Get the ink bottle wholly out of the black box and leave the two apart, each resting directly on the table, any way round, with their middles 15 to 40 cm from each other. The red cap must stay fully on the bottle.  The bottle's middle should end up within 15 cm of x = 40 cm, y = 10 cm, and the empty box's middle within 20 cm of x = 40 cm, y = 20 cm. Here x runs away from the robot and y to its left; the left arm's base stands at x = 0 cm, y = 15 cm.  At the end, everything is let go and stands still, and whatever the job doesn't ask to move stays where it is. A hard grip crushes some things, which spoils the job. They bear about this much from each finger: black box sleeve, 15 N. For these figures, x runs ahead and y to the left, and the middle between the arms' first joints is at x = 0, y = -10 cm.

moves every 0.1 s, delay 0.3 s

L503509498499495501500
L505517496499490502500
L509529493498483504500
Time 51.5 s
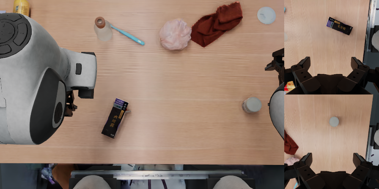C580 R577651284500600502499502400085e574572163 L451654282498600499498499400085e450571164

L512540492497479505500
L513546491496477505500
L513548491496475505500
L513548491496475504500
L513548491496474504500
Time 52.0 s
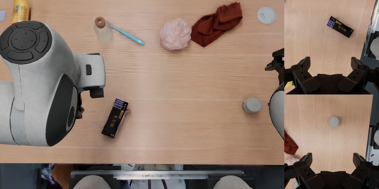C580 R577651284500600502499502400085e574572163 L454660280494600497514498401085e451571165

L514547491496474503500
L514547491495474503500
L514547491495474503500
L514547491495475503500
L515548491496474503500
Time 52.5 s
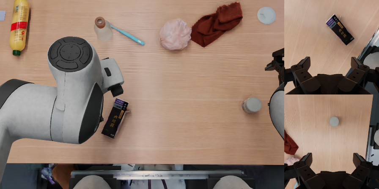C580 R577651284500600502499502400085e574572163 L459677276488599490547497412085e456568173

L516548490496474504500
L516548489495474504500
L515545489495475503500
L512535492496481501500
L511531493497484501500
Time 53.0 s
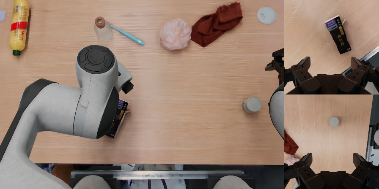C580 R577651284500600502499502400085e574572163 L463691274486598484570498428085e459565184

L510527494497485501500
L510524495497486501500
L509522495497487500500
L507518497498490500500
L507516498498492500500
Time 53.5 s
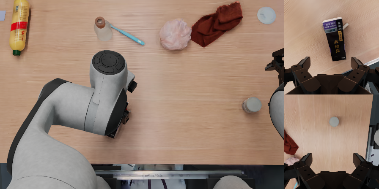C580 R577651284500600502499502400085e574572163 L467703271486596477585500447085e459564197

L507514499498492500500
L507514499498493500500
L507514499498493500500
L506514499498493500500
L506512499498494500500
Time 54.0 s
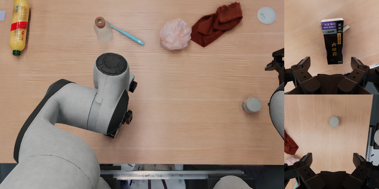C580 R577651284500600502499502400085e574572163 L468707270487596475589500454085e459564203

L504510500498496500500
L504507501499497500500
L503506501
L502505501
L502505501
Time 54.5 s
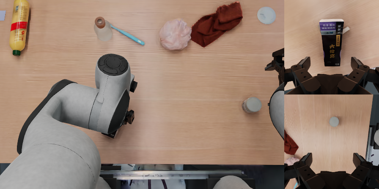C580 R577651284500600502499502400085e574572163 L469710269488596473591500460085e459564206

L502505501
L502505501
L502505501
L502505501
L502504501
L501504500
L501502500
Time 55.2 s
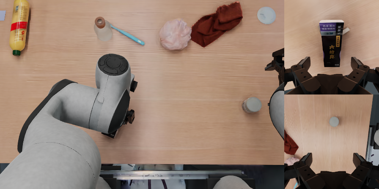C580 R577651284500600502499502400085e574572163 L470710269488596473592501461085e459564207

hold
hold
hold
hold
L498509498
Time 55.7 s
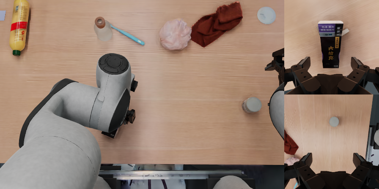C580 R577651284500600502499502400085e574572163 L470711269488595472592500461085e458564210

L497518495
L495526491
L494529488
L494528487
L494523489
L495516492
L495512493
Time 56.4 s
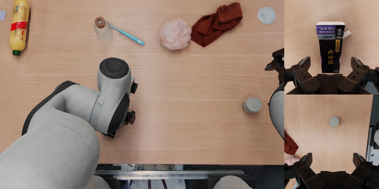C580 R577651284500600502499502400085e574572163 L470717268489596473592500462085e457565215

L494510494
L493510494
L493510493
L493511493
L493510493
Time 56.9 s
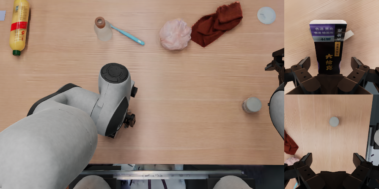C580 R577651284500600502499502400085e574572163 L470723266489595472592499462085e455566222

L493507494
L494504495
L493502496
L493501497
L493501497
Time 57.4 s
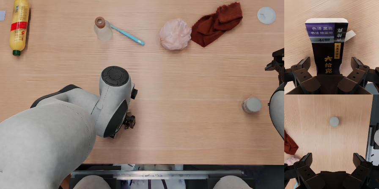C580 R577651284500600502499502400085e574572163 L470725265489595472592499462085e455567225

L493501497
L493501497
L494501497
L496501497
L498500498
hold
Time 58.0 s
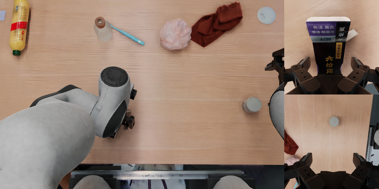C580 R577651284500600502499502400085e574572163 L469726265489595472592500461085e454567225

hold
hold
L500499500500500500464
L500499500500500500464
L500499500500500500467
L500499500500500500483
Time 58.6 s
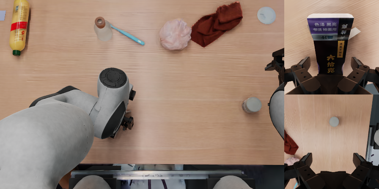C580 R577651284500600502499502400085e574572163 L468726265489595472592500461082e454567225

hold
hold
hold
hold
hold
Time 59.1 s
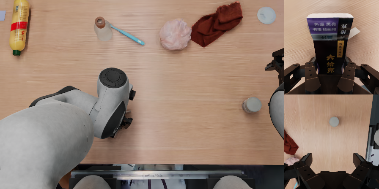C580 R577651284500600502499502400085e574572163 L468726265488595472592500461049e454567225

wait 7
L499492502498502501500
L499485504496504502500
L497482509495508503500
L497482514495512502500
L496484520495517502500
L493487523494521503500
L491490526494524504500
L492492528493526504500
L494496529493527504500
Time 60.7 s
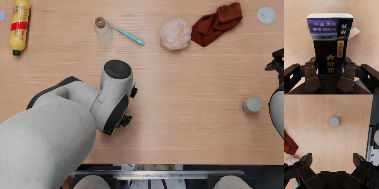C580 R577651284500600502499502400085e574572163 L467721267482593469587500452049e455566223

L496499528492526504500
L497502528492525505500
L497504528492525505500
L498505529492525506500
L498505529492526506500
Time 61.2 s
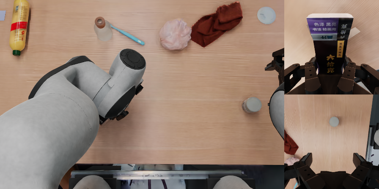C580 R577651284500600502499502400085e574572163 L462716276465589473566503425049e455567226

L499505529493525507500
L500505528493523508500
L501504525493520509500
L502503522493517510500
L504500519493514513500
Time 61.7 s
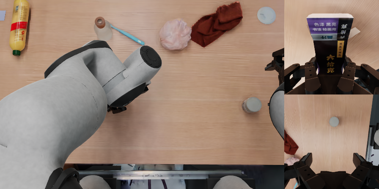C580 R577651284500600502499502400085e574572163 L461716285450584480540502408049e456570233

L505498517493511515500
L507496515494508517500
L508496514494506518500
L508498513496503518500
L508500512497502517500
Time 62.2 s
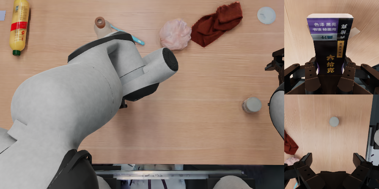C580 R577651284500600502499502400085e574572163 L461714289434573484524500403049e459574240

L507501511497501515500
L506502511498500513500
L504503511499500509500
L503504510500500506500
L501505509500500503500
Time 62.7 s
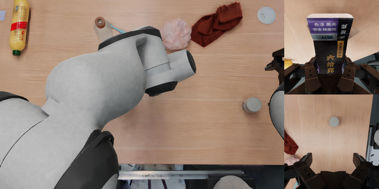C580 R577651284500600502499502400085e574572163 L463710290420558483521499402049e463579247

L500505508
L500505508
L501505508
L501505508
L501505507
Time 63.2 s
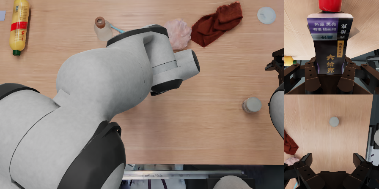C580 R577651284500600502499502400085e574572163 L464710291418555482521499402049e465581249

L501505507
L501505507
L501505507
L501505507
L501505506
L501506504
L501505502
L501504501
L501502500
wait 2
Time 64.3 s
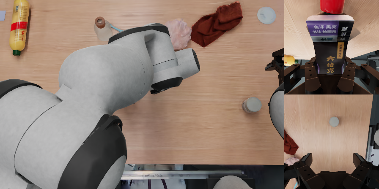C580 R577651284500600502499502400085e574572163 L464711292417553482521499402049e465583251

hold
L497498499
L493495498501500497500
L488494497501500495500
L483493496502500494500
L478494494502500491500
L474494492502501490500
L472494490502502488500
L470493489502503487500
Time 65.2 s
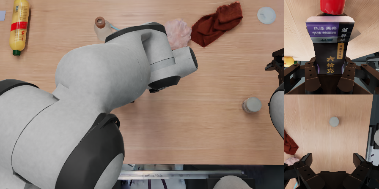C580 R577651284500600502499502400085e574572163 L462712293419556482523500403049e463581250

L470494488502503486500
L470494488502504486500
L469497488502504486500
L469499488502504486500
L466502487503503484500
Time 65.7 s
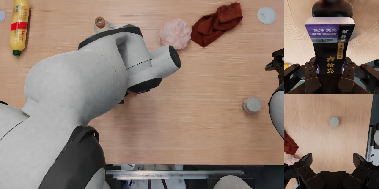C580 R577651284500600502499502400085e574572163 L454714292429569483524500403049e458576243

L464504486504503482500
L458505484504503481500
L453504482504503480500
L464500484503503486500
L464499484503502487500
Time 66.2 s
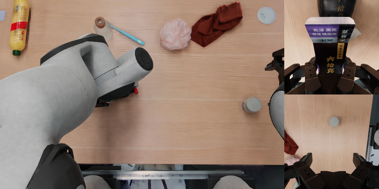C580 R577651284500600502499502400085e574572163 L443719290444582487523500403049e452571235

L467500485504503488500
L474499487503503489500
L473500486503503490500
L476499488503503492500
L478498489503503493500
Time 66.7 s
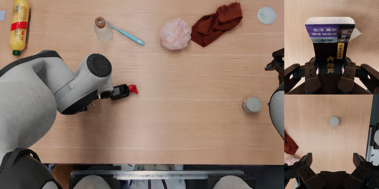C580 R577651284500600502499502400085e574572163 L430722287458590489523499403049e446569230

L482497490503502494500
L489496491502502495500
L492497492502503496500
L494498493502503496500
L494499493502503496500
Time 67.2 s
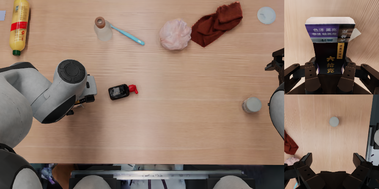C580 R577651284500600502499502400085e574572163 L421724285466594491523499403049e441569229

L493501492501503496500
L494501492501502496500
L496503493501502496500
L498505494501502497500
L500505495501502497500
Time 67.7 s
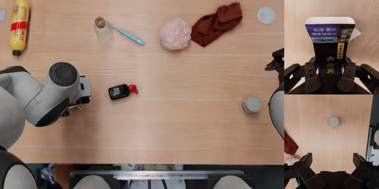C580 R577651284500600502499502400085e574572163 L418724284468594492523500403049e440569229

L501503495501502497500
L502501497501501497500
L501500497
L501500497
L501500497
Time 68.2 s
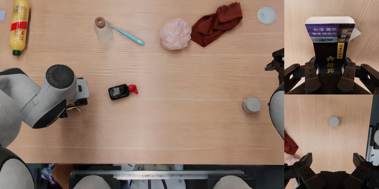C580 R577651284500600502499502400085e574572163 L417726283469595492521499402049e439569230

L501500497
L501500497
L502500497
L502500497
L502500497
L502500497
L502499497
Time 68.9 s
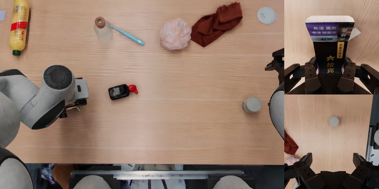C580 R577651284500600502499502400085e574572163 L417726283470595493522500402049e439569230

L502499497
L502499497
L502499497
L502499497
L501499497
L501499497
L501499497
L501499497
L501499497
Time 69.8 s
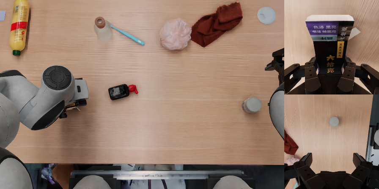C580 R577651284500600502499502400085e574572163 L417726283471595494521500402049e438569229

L501499497
L500499498
L500499498
L500498498
L500498499
L500497499500500501536
L500496499500500501536
L503484499500500501534
L505470502501500501520
L507447504501499501507
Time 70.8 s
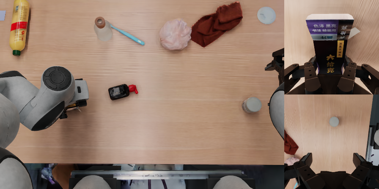C580 R577651284500600502499502400085e574572163 L418726282471596493521499402065e439568228

L508428504
L507422501501500504500
L509425498502500504500
L509447495501500503500
L509470494
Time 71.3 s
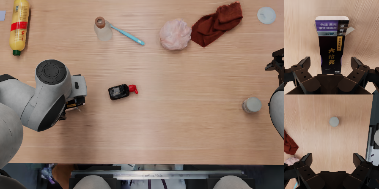C580 R577651284500600502499502400085e574572163 L419713284473596492521498402085e445565218

L508488494
L508498496
L508500498
L507498500
L507498501
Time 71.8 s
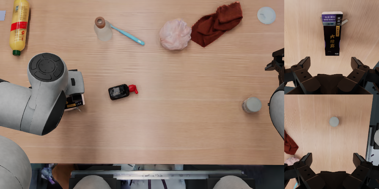C580 R577651284500600502499502400085e574572163 L419700283469595495520501402085e453563201

L507498501
L507498501
L507498501
L507498501
L506497501
L504497502
L502497503
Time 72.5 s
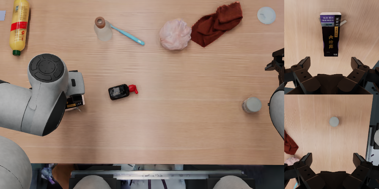C580 R577651284500600502499502400085e574572163 L420701283470595494520500402085e453563201

L500496503
L500496503
L500496503
L500496503
L500497503
L500497503
L500498502
hold
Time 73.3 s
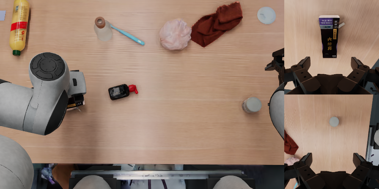C580 R577651284500600502499502400085e574572163 L421701283471595493521500402085e453563201

hold
hold
hold
hold
hold
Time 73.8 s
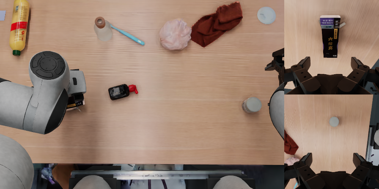C580 R577651284500600502499502400085e574572163 L421700283470595493521500402085e453563201

hold
hold
hold
hold
hold
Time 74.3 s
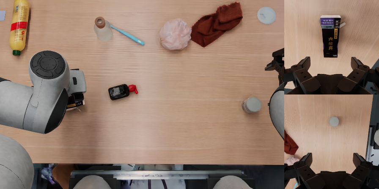C580 R577651284500600502499502400085e574572163 L421700283470595493521500402085e453563201

hold
hold
hold
hold
hold
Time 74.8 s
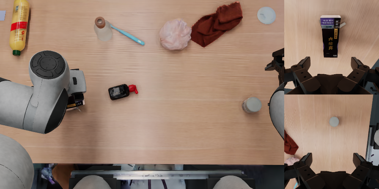C580 R577651284500600502499502400085e574572163 L421700283470595493521500402085e453563201

done
